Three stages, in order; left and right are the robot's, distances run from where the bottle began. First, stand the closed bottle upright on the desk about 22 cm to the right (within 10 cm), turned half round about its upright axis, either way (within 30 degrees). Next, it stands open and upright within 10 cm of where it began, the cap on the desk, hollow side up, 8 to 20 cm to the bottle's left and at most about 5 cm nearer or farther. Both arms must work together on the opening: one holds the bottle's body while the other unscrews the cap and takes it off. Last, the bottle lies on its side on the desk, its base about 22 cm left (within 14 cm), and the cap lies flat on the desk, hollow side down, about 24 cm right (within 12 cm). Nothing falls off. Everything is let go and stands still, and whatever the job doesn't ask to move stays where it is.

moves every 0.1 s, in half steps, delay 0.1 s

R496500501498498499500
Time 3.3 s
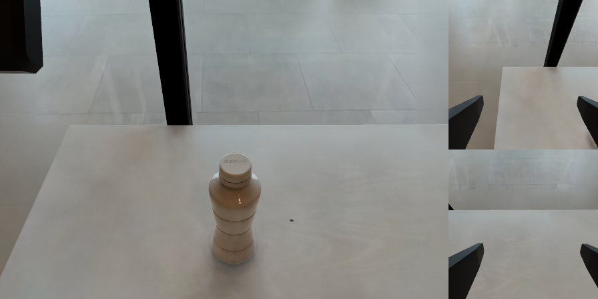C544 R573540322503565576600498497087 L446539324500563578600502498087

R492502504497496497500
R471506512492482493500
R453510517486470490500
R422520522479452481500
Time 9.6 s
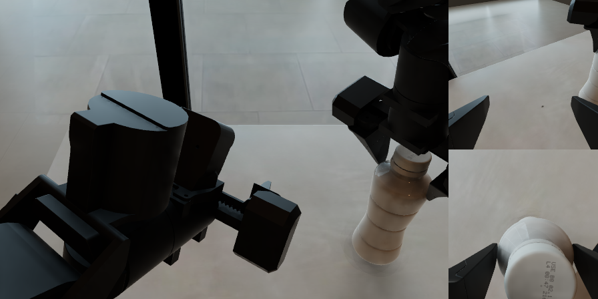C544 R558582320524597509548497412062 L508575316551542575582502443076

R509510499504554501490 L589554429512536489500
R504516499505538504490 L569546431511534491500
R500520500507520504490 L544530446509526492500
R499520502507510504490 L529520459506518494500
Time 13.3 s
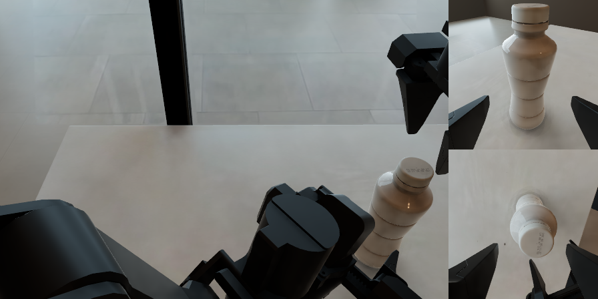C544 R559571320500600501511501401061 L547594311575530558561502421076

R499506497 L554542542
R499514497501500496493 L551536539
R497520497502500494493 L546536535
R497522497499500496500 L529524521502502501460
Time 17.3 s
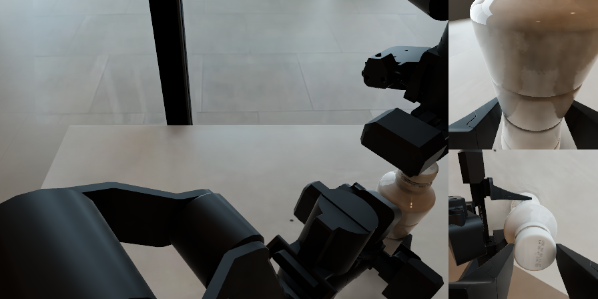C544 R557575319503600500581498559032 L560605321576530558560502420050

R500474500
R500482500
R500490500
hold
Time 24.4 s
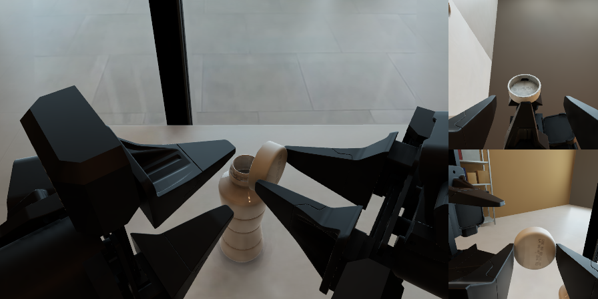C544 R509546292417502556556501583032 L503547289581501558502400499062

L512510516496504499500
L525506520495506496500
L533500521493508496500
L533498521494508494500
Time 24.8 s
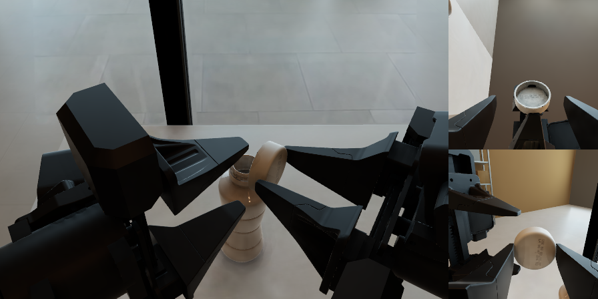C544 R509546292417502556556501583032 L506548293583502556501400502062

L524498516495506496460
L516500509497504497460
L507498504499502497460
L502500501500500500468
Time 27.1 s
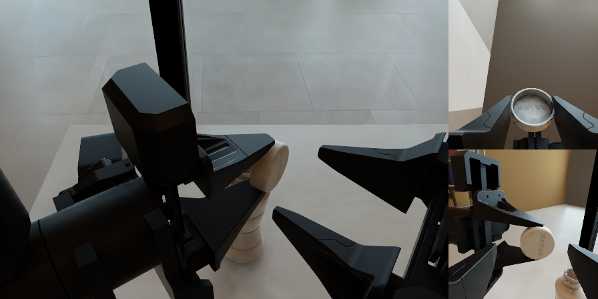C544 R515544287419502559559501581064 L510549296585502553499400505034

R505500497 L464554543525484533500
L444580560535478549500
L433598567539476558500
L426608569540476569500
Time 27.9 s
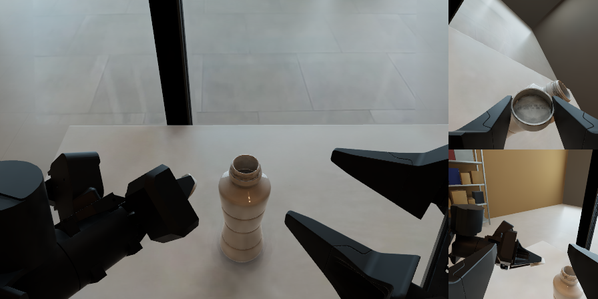C544 R516544286420502560560501580064 L488583319557526578570434471034

L450614539521492582500
L461600530515496574500
L468588522511498566500
L477564512505500545500
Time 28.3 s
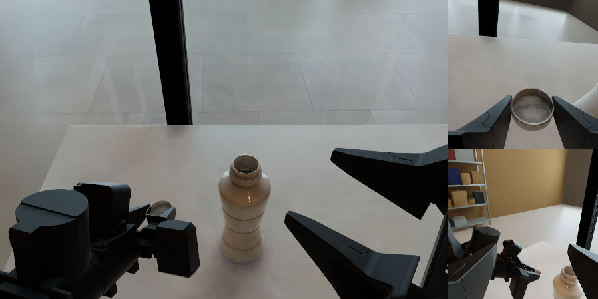C544 R516544286420502560560501580064 L478605326536540584593484468034

L486548504502500528500
L493532502502500513500
L498526499
L498522499
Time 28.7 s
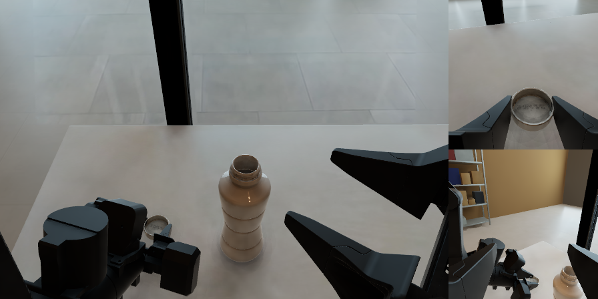C544 R516544286420502560560501580064 L476614327528544585595502468034

L500522500
L502514501
L500510500
L498506499500500500531
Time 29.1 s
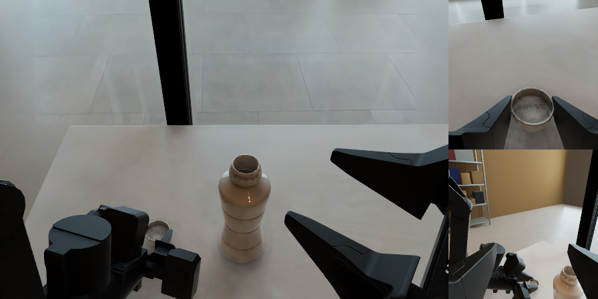C544 R516544286420502560560501580064 L476617327528544585595502467034

L498504499500500500531
L498500499500498500520
hold
hold
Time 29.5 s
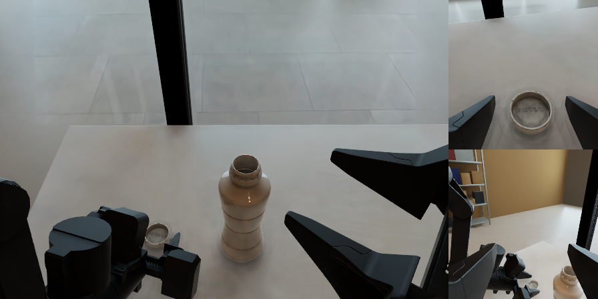C544 R516544286420502560560501580064 L476618327528544585595502468063

hold
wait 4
L499496497
L499488496
L497478489
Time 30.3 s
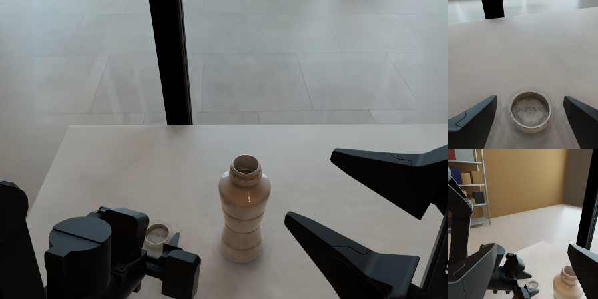C544 R516544286420502560560501580064 L476617327528544585595502468062

L496470484
L496472484
L497476489
L498488493
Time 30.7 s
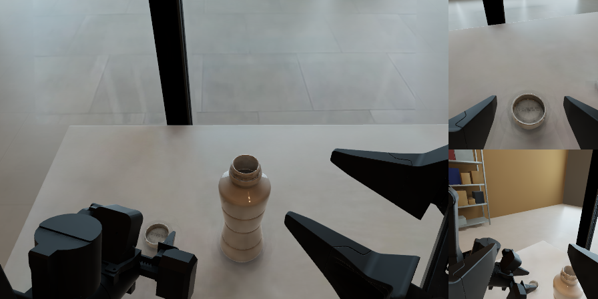C544 R516544286420502560560501580064 L475612324528544585595502468062

L499494497
hold
hold
hold
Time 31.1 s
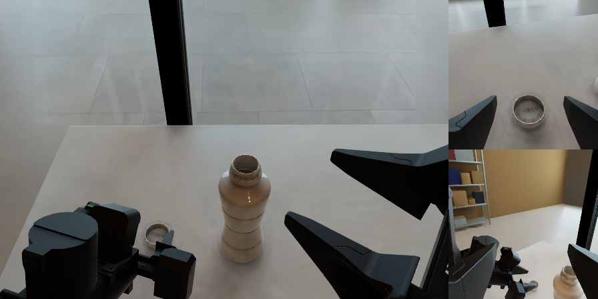C544 R516544286420502560560501580064 L475611324528544585595502468062

hold
L501504503
L501510504
L503518511
L505526518
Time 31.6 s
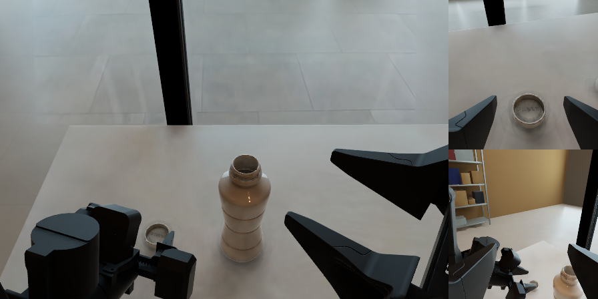C544 R516544286420502560560501580064 L475612324528544585595502468062

L505532518
L505532518
L504524514
L501516509
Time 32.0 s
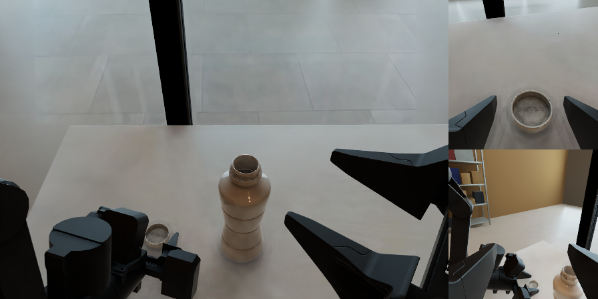C544 R516544286420502560560501580064 L476618327528544585595502468062

L501506504500500500460
L501502503500500500460
L501500503503500499460
L502500501503500499468
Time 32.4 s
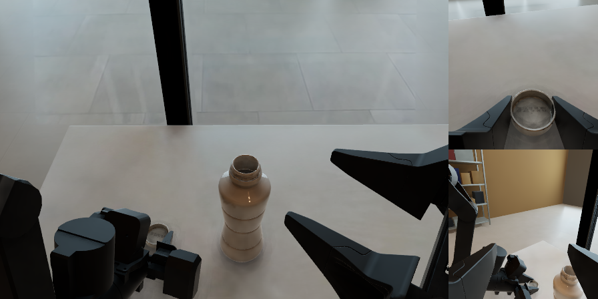C544 R516544286420502560560501580064 L476620328527544585595502468033

L500500500500500500468
L500500500500500500468
hold
hold
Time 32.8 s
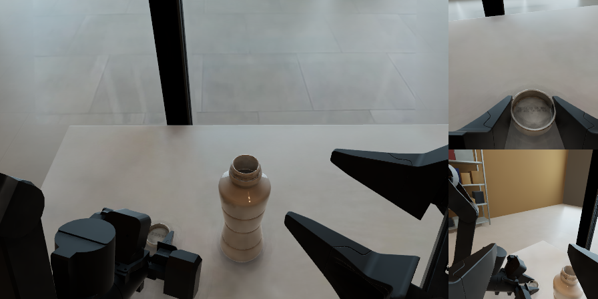C544 R516544286420502560560501580064 L476619328528544586595502468033

hold
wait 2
L500494500
L500488500
L504472499499500491490
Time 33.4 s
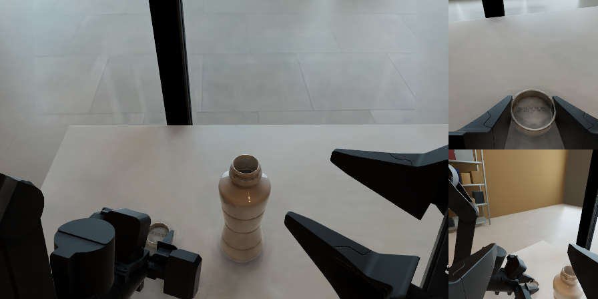C544 R516544286420502560560501580064 L476619328528543586595502468033

L509458499498500485490
L519436493496500465490
L526422489494502452490
L538402478488504436490
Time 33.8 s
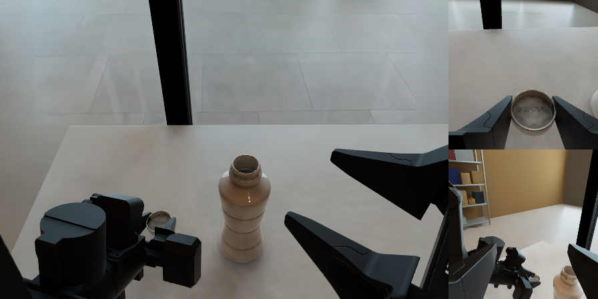C544 R516544286420502560560501580064 L479609328534540585594486468033

L547386469486508429490
L553378456481510425490
L558376449477512426490
L563376440470516426490
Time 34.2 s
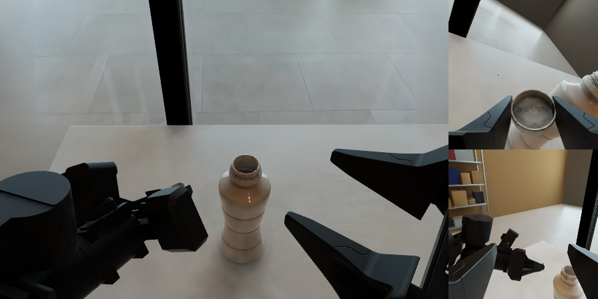C544 R516544286420502560560501580064 L488586321555527579574440469033

L567378433467520429490
L569382425464524432490
L570386421463524436490
L558404426464524447490
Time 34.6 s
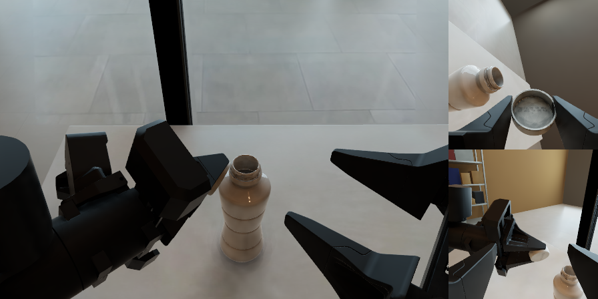C544 R516544286420502560560501580064 L502562307575512565532407480033

L550418434468522455490
L531446453478514470490
L521466467484510483490
L507484485494504492490
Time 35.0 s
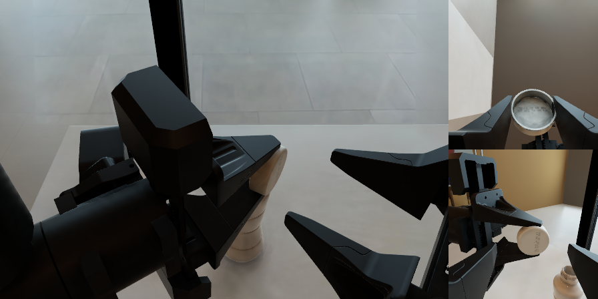C544 R516544286420502560560501580064 L511548295584502554505400497033

L502494494
hold
hold
hold
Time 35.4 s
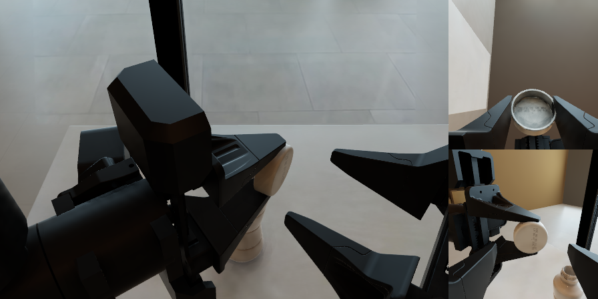C544 R516544286420502560560501580064 L512546294585501553502400499033

hold
R495500503
R489500507500496500500
R481498513499494497500
R474498517499492497500
R472498515501490498500
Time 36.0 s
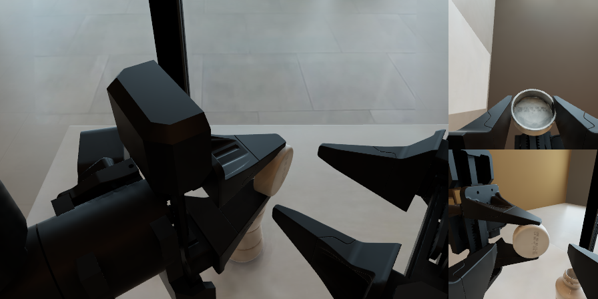C544 R513544288418504558558501582064 L512546294585501553502400499033

R477498514500492500500
R487498509500496500460
R495500503500498500460
R500500500500500500460
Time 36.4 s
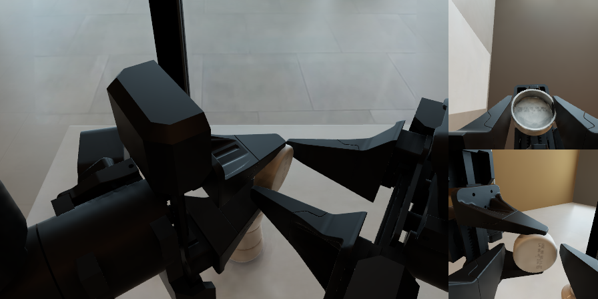C544 R509544291416504554554501584042 L512546294585501553502400499033

R500498500500500500468
R500498500500500500469
R500500500500500500469
R500498500500500500495 L502500501500502500534
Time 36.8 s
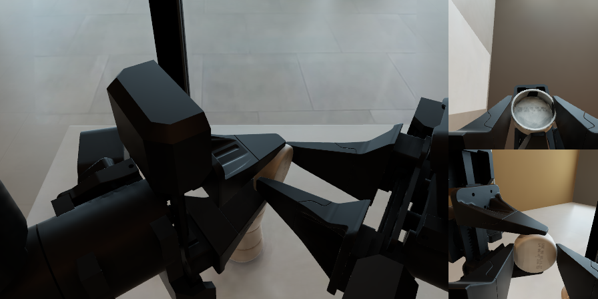C544 R509544291416504554554501584032 L512546294585501553502400499033

R500500500500500500495 L500498500500502500534
R500500500500500500495 L500500500500500500532
R500500500500500500506 L500500500498500499511
hold
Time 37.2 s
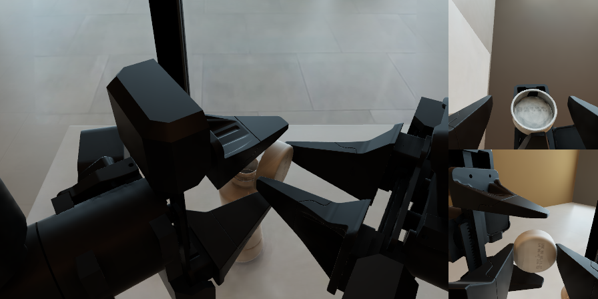C544 R509544291416504554554501584033 L512546294585501552502400499068

hold
hold
hold
L496500499
L493500496500498500500
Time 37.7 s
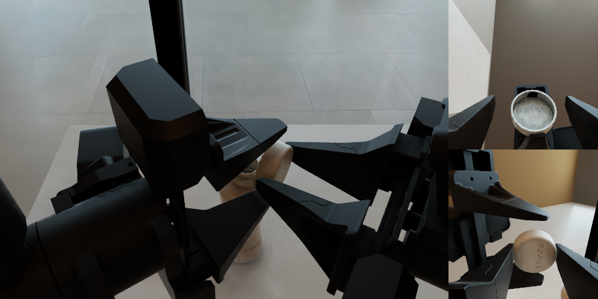C544 R509544291416504554554501584033 L512546294585501553502400500065

R505506510495504496500 L480502490499494502500
R509512518492508493500 L472502483499490502500
R525530541479516487500 L469504484501490503500
R537546557470520480500 L472508489505490504500
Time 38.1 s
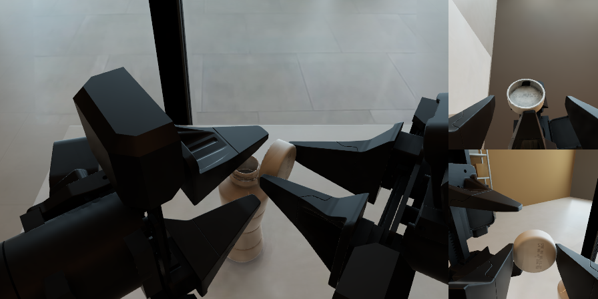C544 R511546293418510557557503582033 L508546291583501556502400500065

R557570572458528472500 L484520504513492512500
R570586578451534470500 L495528515519494520500
R585598576447538467500 L496544526526492531500
R591606570445538466500 L494554532532490539500
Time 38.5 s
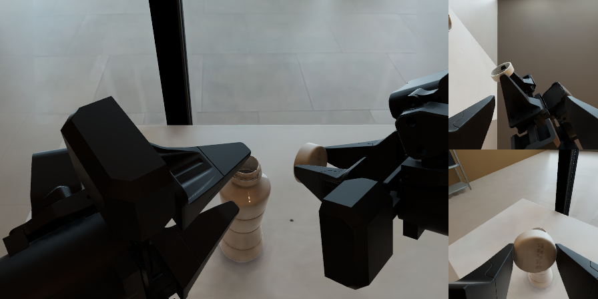C544 R523561307435542564574514566033 L505550292580503560512401489065

R594612556444536466500 L492566533538490547515
R595616546442536465500 L490568532540490552515
R591618532441532467500 L489574530540492554506
R587618523441532467500 L487572529539494556500
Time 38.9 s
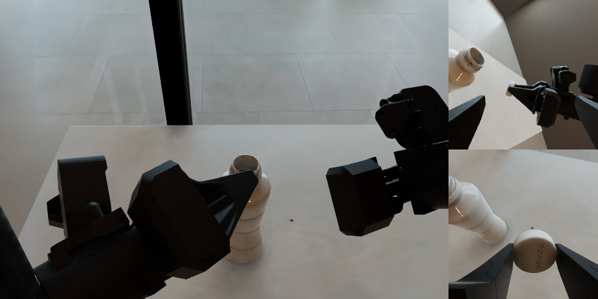C544 R542583317465578552591515539033 L503563299573512567544417466080

R581612510440530469500 L486572525537496555500
R573606500442526472500 L487572523537496557500
R559586493450522478500 L485572521534496559500
R547570489458518481500 L484570518534498559500
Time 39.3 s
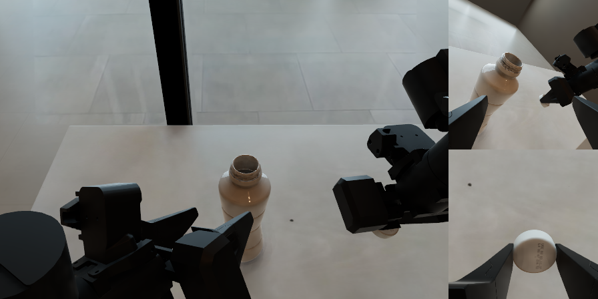C544 R557605319490598519598506516033 L500577304565520573571451450079

R530548490473512487500 L483562514529500555500
R519536493483506493500 L484554510526502550500
R509526497492502498500 L487542507519502539500
R504522501 L491532503514502529500
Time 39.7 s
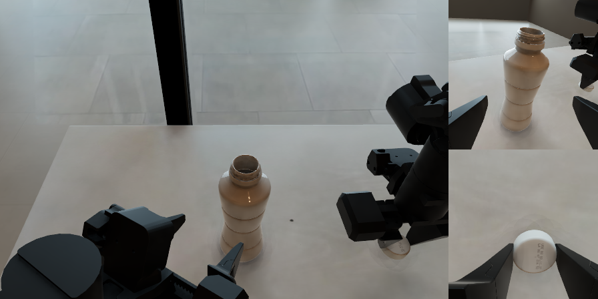C544 R563615317499600502600501509033 L498588307557527577581490443079

R502522501 L493518502507500517500
R500522500 L496510501502500507500
R501516498 L498504499
R500510500
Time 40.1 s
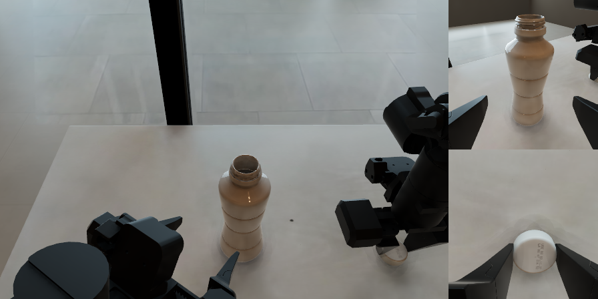C544 R563619317499600501600501508033 L497591307555529578582502442079

R500504500500500500531
R500502500500500500531
R500500500500500500521
hold
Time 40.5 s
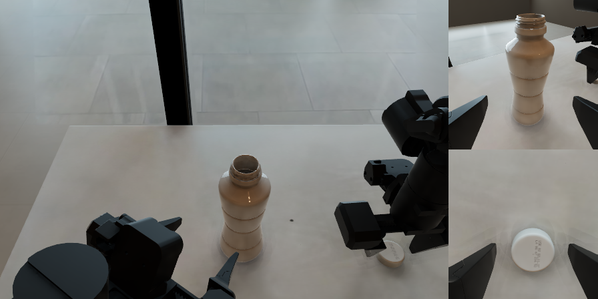C544 R563620317499600501600501508065 L496591307555529578582502442079

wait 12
R500490500 L504504508
R500478500 L509508511
R500448500 L524518530
R499426502 L534530546
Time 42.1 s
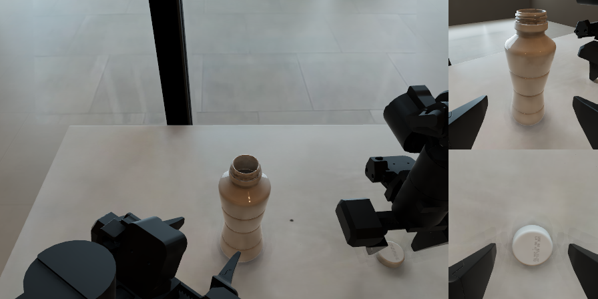C544 R563616317499600501600501508065 L498593309555530578581502442079

R501414503 L541536557
R500414500 L541540557
R500438500 L538538554
R499460502 L535532549
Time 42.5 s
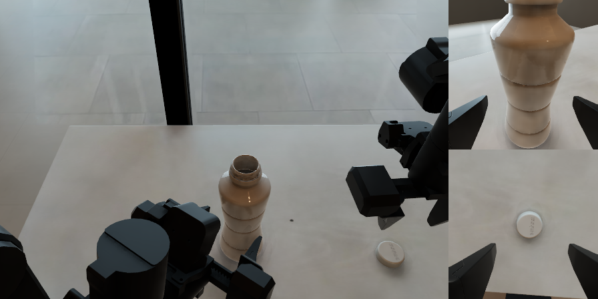C544 R563601317499600501600501508065 L505601319555529578581502442079

R500484500 L522520530500500500460
R499494502 L510508516500500500460
R500500500 L503502505502500501460
L501500503502500501460
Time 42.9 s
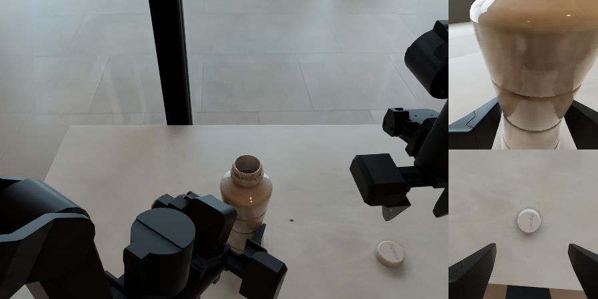C544 R563597317499600501600501508065 L509605324555529578581502442050

L502500501500500500460
L499500502500500500460
hold
hold
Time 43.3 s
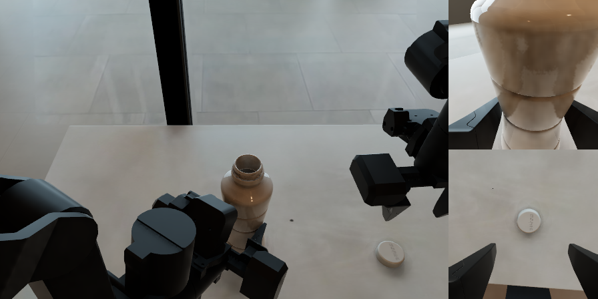C544 R563597317499600501600501508065 L509605325555529578581502442050

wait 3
L501492498
L501484498
L496470501497500503490
L491458501494502505490
L480466504483504514490
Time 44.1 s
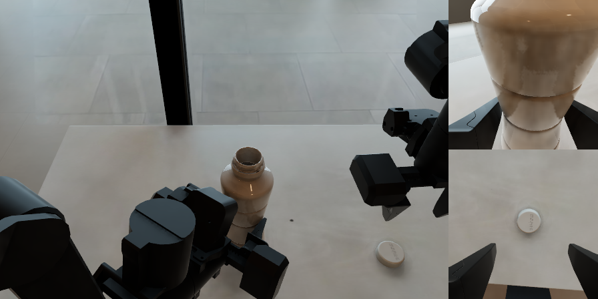C544 R563597317499600501600501508065 L509601325555531578581502442050

L467476506476504522490
L450490512465506533490
L438502512456508541490
L429504512450510545490
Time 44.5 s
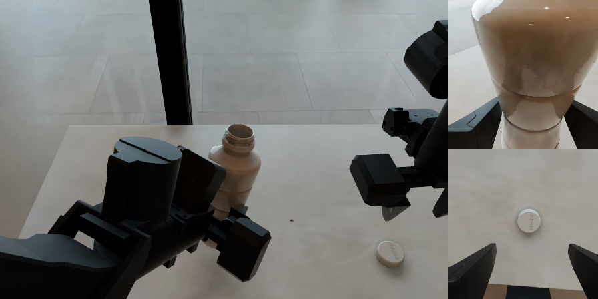C544 R563597317499600501600501508065 L501598327549555567579505439050

L426506511447512549490
L427504513447512549490
L425506512447510549490
L425506512447510549490
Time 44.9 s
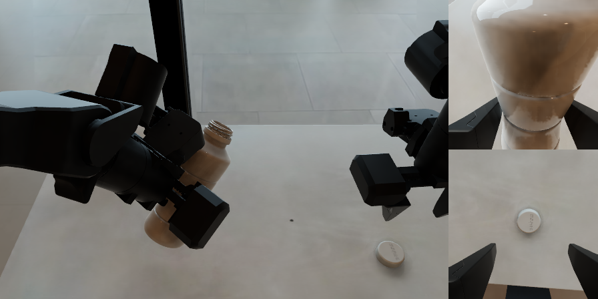C544 R563597317499600501600501508065 L486600329529588537571506430050

L423504514447508549490
L426506511450510547490
L428508511450508545490
L441520509459508538490
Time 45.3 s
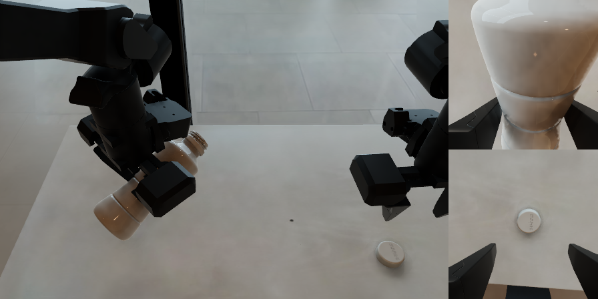C544 R563597317499600501600501508065 L471602331498600501565503424050

L453528509468506530490
L471536506481504519490
L484536505491502510490
L493536502
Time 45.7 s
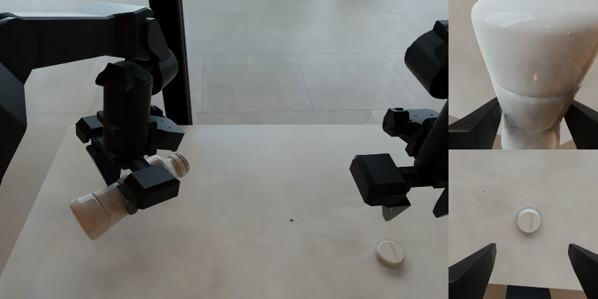C544 R563597317499600501600501508065 L463608332479596482562499421050

L497536501
L500530500
L500524500
L501512503
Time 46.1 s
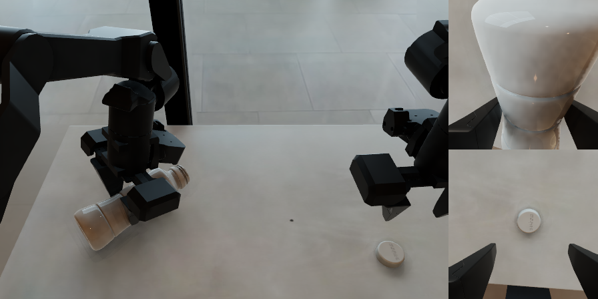C544 R563597317499600501600501508065 L462615332479596482562499421050

hold
L500500500500500500537
L498500499500500500537
L501502498500500500535
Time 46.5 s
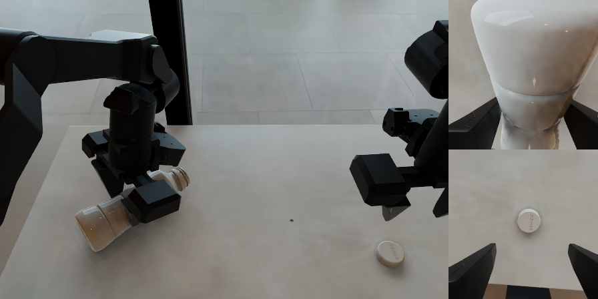C544 R563597317499600501600501508065 L462616332479596481562498421062

L500500500500500500514
hold
hold
hold
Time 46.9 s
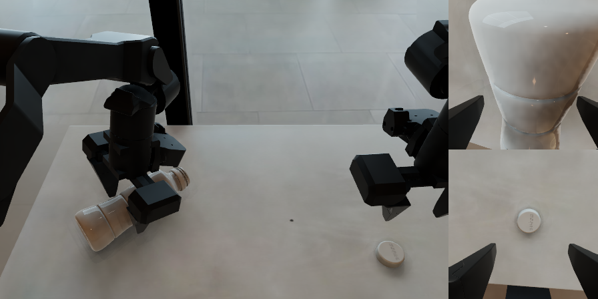C544 R563597317499600501600501508065 L462616332479596482562499421086

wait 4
L500496500
L500490500503500499500
L502462501506500494500
L501438503510500488500
L500424500510500486500
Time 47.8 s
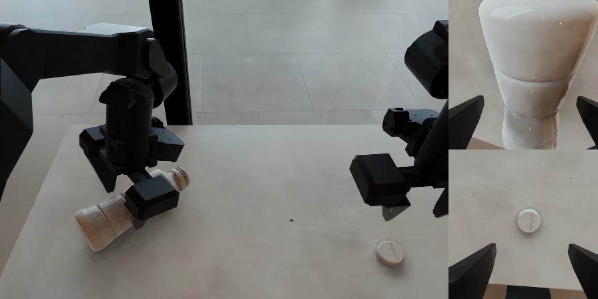C544 R563597317499600501600501508065 L462611333481597484562500421086

L500420500510500486500
L500434500510500488500
L502448501507500490500
L503472499504500495500
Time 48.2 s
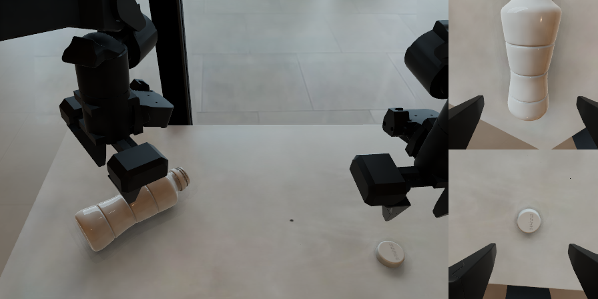C544 R563597317499600501600501508065 L462597333489599491562499421086

L501490498
hold
hold
hold
